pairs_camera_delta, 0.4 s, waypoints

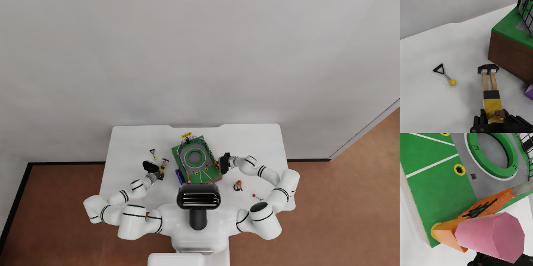R 155 164 1457, -26 3 96, -7 -100 1, 8. L -252 253 1450, 15 -5 99, 92 37 -12, 31. Camera 1441, -2 -48 -88

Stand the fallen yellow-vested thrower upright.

R: position x=+42 y=+11 z=-13 rotation rx=+7.5 ry=+1.3 rz=-15.5 grip=+24 | L: position x=-3 y=-8 z=-10 rotation rx=+4.9 ry=-1.7 rz=+16.3 grip=-13
